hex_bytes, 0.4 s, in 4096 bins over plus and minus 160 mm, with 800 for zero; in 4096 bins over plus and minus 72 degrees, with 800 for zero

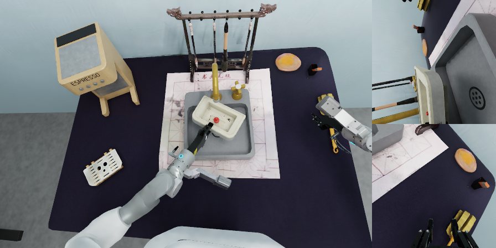R 367 743 291, -18 69 70, 71 -41 58, 30. L -27 740 251, 52 34 78, -18 94 -29, 23. Camera 860, -15 93 34, 99 16 0

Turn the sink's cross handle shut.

A2A7618618348298DC967800800800800800800FFF
